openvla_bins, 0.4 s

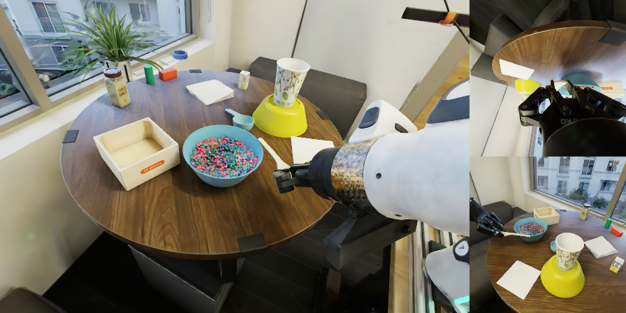R 104 30 437, -28 5 96, -93 25 -28, 36. Camera 396, 9 -72 -68

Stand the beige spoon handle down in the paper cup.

127 93 124 141 132 86 0
